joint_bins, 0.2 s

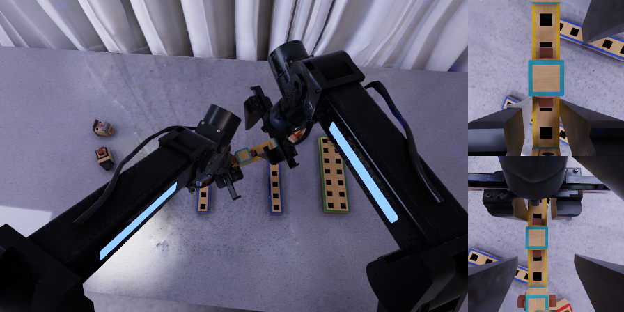R joints 20 124 119 -72 -18 86, 421 -36 204, 9 39 -92, 88 39 25, 61. L joints -29 115 84 -36 4 -141, 404 20 121, 31 -22 -92, -89 -40 -21, 31. Camera 150 -6 709, 42 3 -91, 2 -100 -2

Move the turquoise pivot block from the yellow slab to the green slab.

128 128 128 128 129 128 182 128 129 130 126 129 129 53
